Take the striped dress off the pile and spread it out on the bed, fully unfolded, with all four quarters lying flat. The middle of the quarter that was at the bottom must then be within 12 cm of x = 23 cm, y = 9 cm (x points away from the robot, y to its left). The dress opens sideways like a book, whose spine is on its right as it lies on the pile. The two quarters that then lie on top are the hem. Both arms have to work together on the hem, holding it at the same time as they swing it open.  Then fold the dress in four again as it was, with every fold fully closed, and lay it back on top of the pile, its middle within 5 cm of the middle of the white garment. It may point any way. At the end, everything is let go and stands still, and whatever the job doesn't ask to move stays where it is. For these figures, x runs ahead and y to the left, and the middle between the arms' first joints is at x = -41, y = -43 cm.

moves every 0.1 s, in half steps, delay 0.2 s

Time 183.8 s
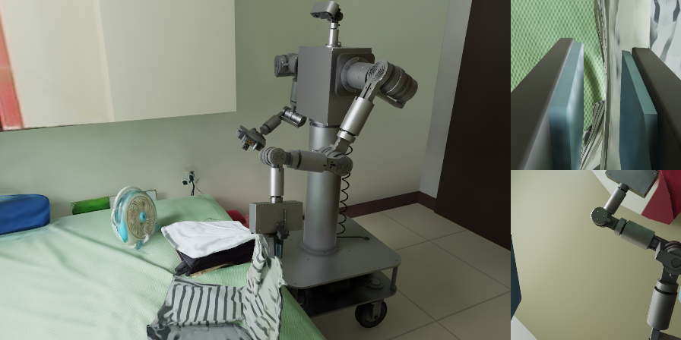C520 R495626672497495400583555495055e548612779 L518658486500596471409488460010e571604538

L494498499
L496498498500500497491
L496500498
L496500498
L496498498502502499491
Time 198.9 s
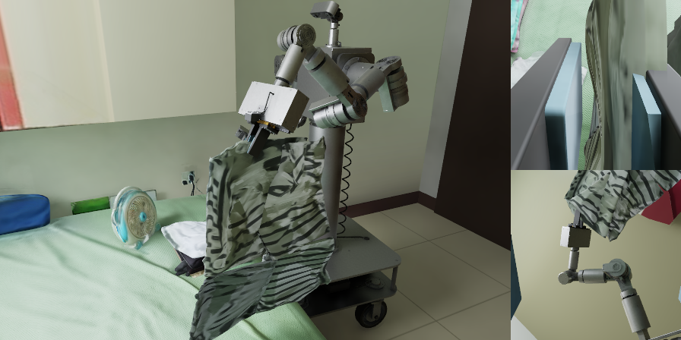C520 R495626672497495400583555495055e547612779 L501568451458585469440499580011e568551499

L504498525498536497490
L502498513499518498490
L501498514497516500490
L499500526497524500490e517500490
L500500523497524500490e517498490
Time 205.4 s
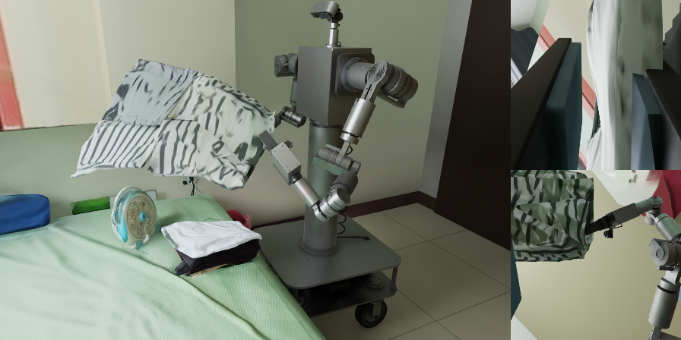C520 R495626672497495400583555495055e547612779 L509577527443436551509557582011e580609542

L502502516519504508490
L504504515520508507490
L504504522527514510490
L502502516519508506490
L504502515518512504490
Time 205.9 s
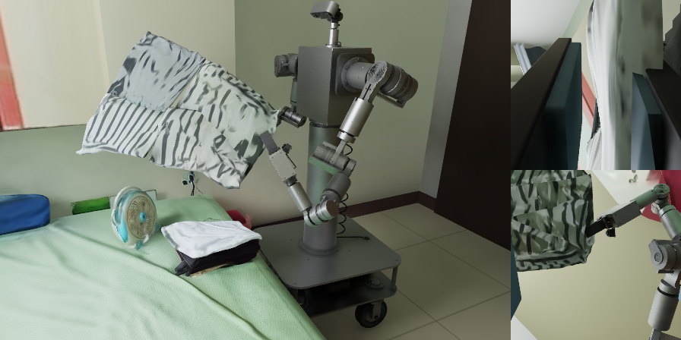C520 R495626672497495400583555495055e547612779 L510577531452421539510540591011e578610548

L504502522526520505490
L501502522530524503490
L500502520527524502490
L498506517524526499490
L496510515522524496490
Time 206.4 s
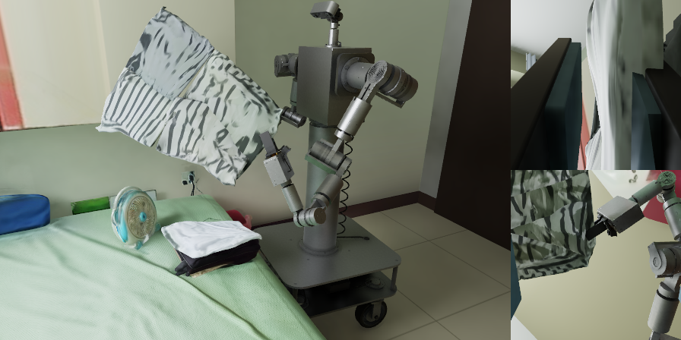C520 R495626672497495400583555495055e547612779 L510578536461412527526518595011e576610554

L499508508513514498490
L498508507509512496490
L495510506512516493490
L496512508512516493490
L496510505508512497490
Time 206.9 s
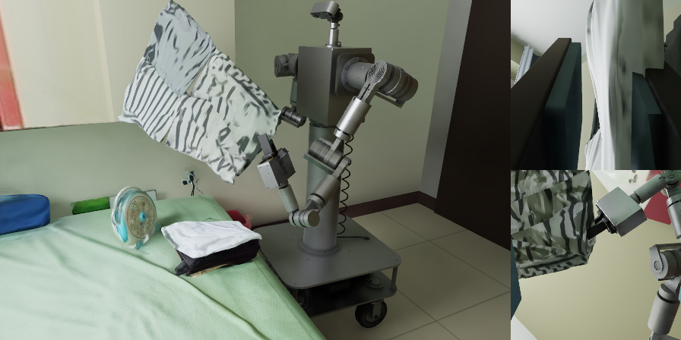C520 R495626672497495400583555495055e547612779 L509580539462410519544501590011e575610558

L496508505506510495490
L495508504506510495490
L499508506505510496490
L497506502504510495490
L497506502505508496490
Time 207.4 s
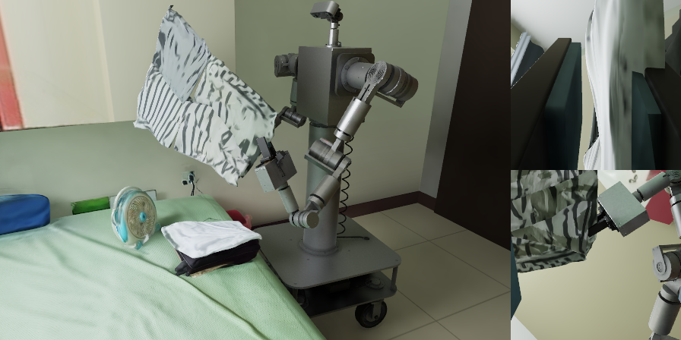C520 R495626672497495400583555495055e547612779 L508583541460410517554492584011e576610559

L497506502505508496490
L500506503503506498490
L500504503503506498490
L497504502502506496490
L498504501502506496490
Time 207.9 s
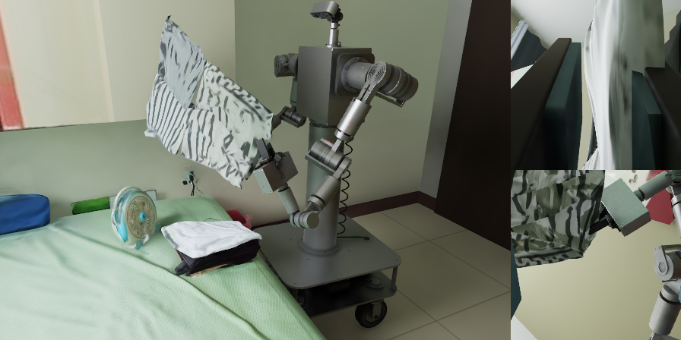C520 R495626672497495400583555495055e547612779 L507584542458411517559487579011e577611559

L498504501503506498490
L498504504502506499490
L498502501500506497490
L498502501502506496490e513506498
L500504503503504498490
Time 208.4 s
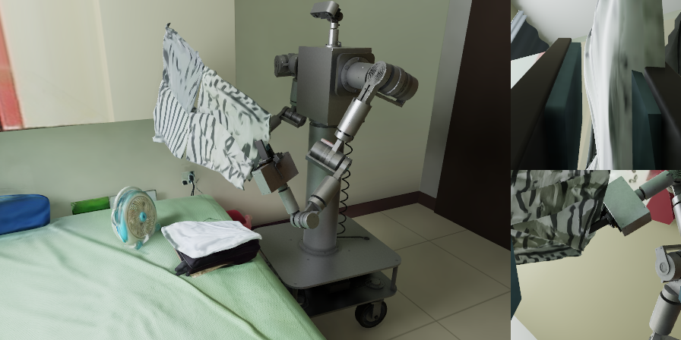C520 R495626672497495400583555495055e547612779 L507585542456412517563483575011e577611559

L500506503503506498490
L498504501500506497490
L498502501500506497490
L498502501
hold
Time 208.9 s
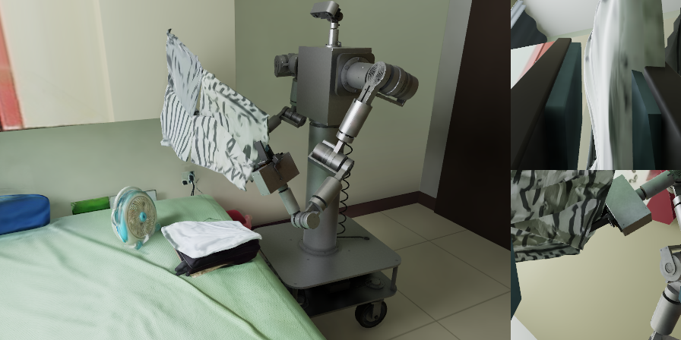C520 R495626672497495400583555495055e547612779 L506586543455413518567480572011e579612559

hold
hold
hold
hold
R498490507499500498527
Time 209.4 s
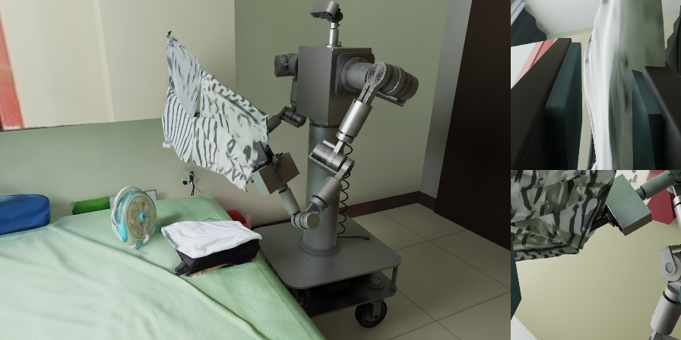C520 R495626672497495400583555495055e548612779 L506586543455413518567480571011e579612559

R494480512498502497527
R492478513495502496512
R494478515495500496500
R494478515496500495500
R492478513
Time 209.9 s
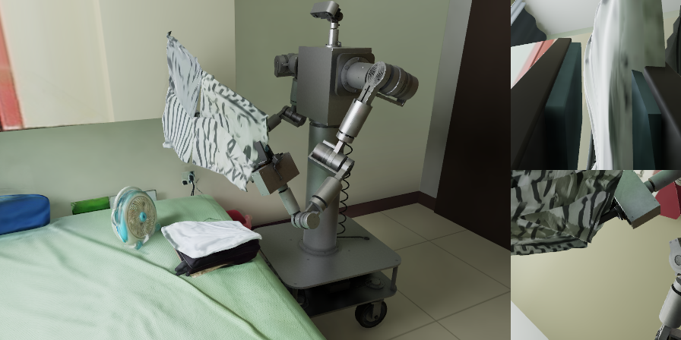C520 R494623674496492400584553493082e548611781 L506586543455413518567480571011e579612559

R492480513498502497500 L507504500500502500490
R494478515495502496500 L514506499499504498490
R495478514495502496500 L517506500499504498490
R494478515496502495500 L517506500498504501490
R494478515496500495500 L517506500497504500490
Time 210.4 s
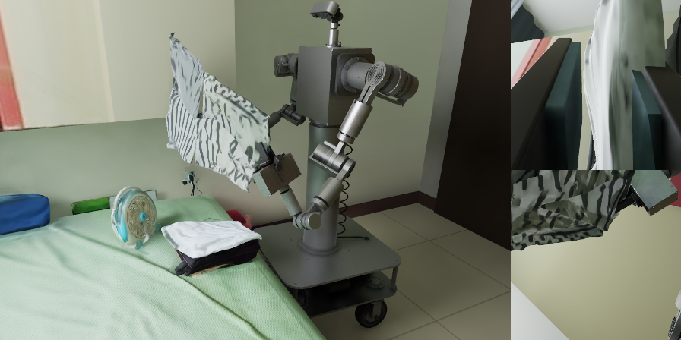C520 R492616678495489401586550490082e548610784 L508587543454413519569479570011e580613558

R495480514 L514506499e520508493
R494478512498502497500 L516506501499504498490
R492478513496502495500 L518508501497506500490
R494478515495500496500 L517506500
R494478515495500496500 L516506498497502500490
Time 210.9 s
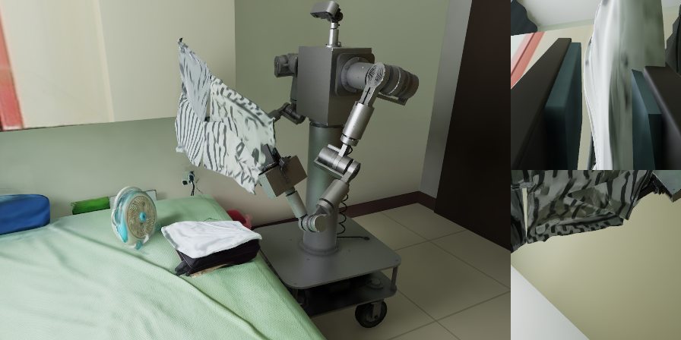C520 R491610682493486401588546488082e548608787 L513589543455414523571481567011e584614557

R494478515496502495500 L517508500499504498490
R492480513 L514506499500504500490
R492480513498500497500 L516506501498504501490
R494478515495502496500 L516506501497504500490
R494478515495502496500 L517506500497504500490
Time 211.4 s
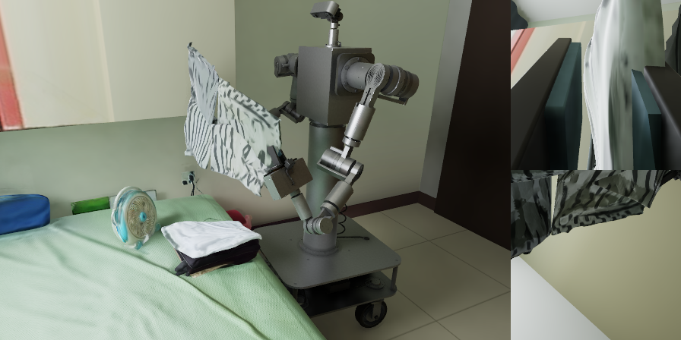C520 R489604686492483402589542485082e549606789 L517590543456414526574482565011e587615556

R494476515496502498500e496488515 L517506500497504500490
R492476513497502500500e495488516 L516506498
R500500500500500500500 L500500500
R500500500500500500500 L500500500
R508494491 L504500499
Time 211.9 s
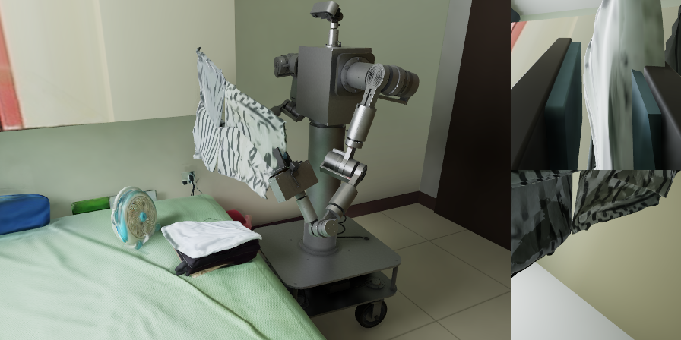C520 R489604688491482402592535485082e549605791 L521592543457414529576483563011e589616555

R505506494
hold
hold
hold
hold
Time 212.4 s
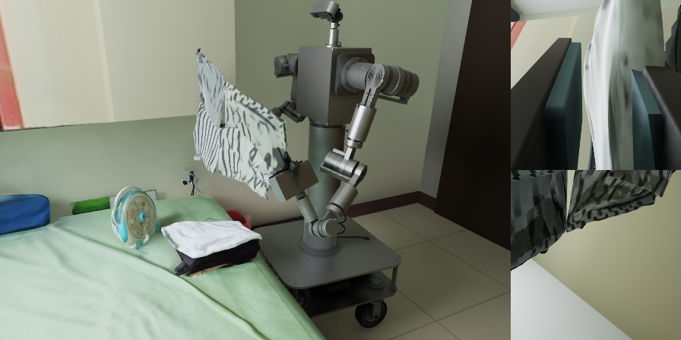C520 R490603686492481402592536486082e550606789 L521592543457415529576483563011e589616555

hold
hold
hold
hold
hold
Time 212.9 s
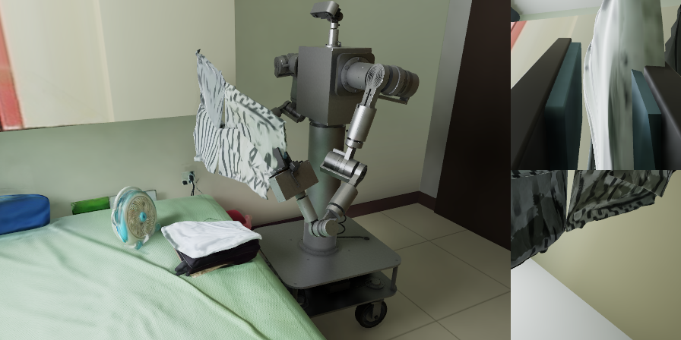C520 R490603686492481402592536486082e550606789 L521592543457415529576483563011e589616555

hold
hold
hold
hold
hold
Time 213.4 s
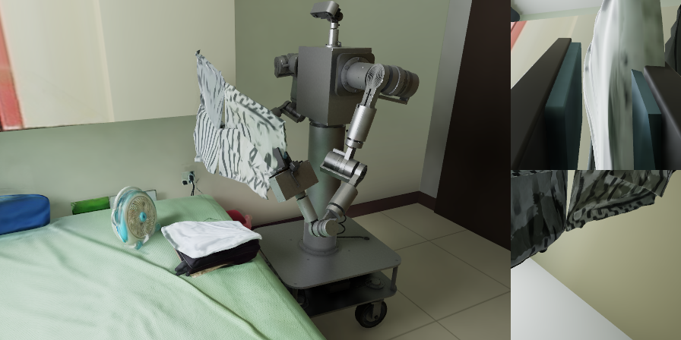C520 R490603686492481402592536486082e550606789 L521592543457415529576483563011e589616555

hold
hold
hold
hold
hold
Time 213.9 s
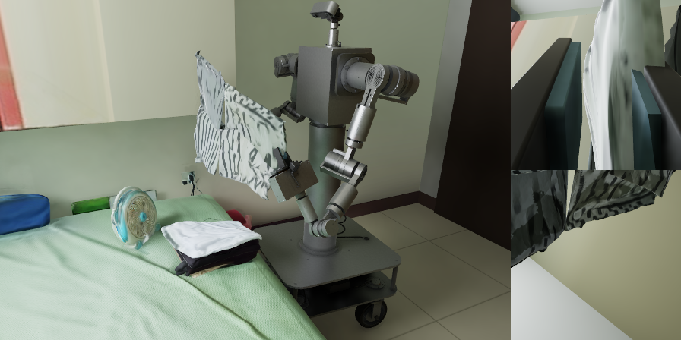C520 R490603686492481402592536486082e550606789 L521592543457415529576483563011e589616555

hold
hold
hold
hold
hold
